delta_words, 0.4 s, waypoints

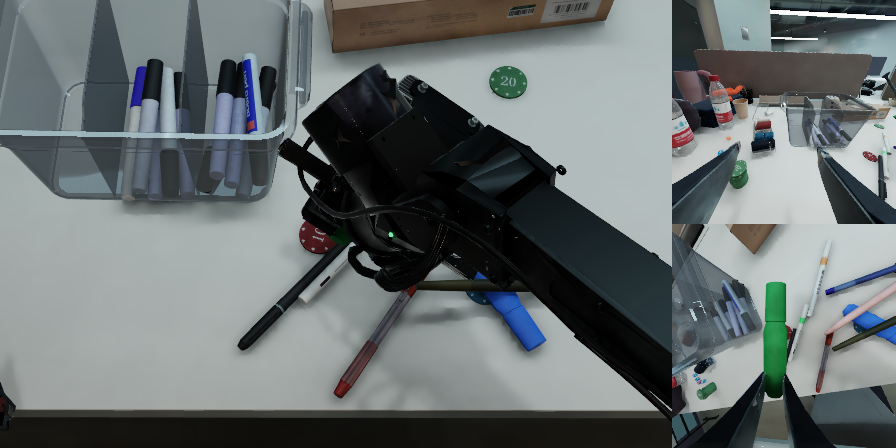R 24 702 350, -22 89 41, 83 39 -40, 22. L -294 669 256, 3 1 100, 100 0 -3, 88. Camera 847, 1 90 44, 100 -2 0

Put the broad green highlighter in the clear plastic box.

R left 68 up 67 away 45 tipaway 7 ccw 15 tipleft 8 close 11 L right 0 tipaway 0
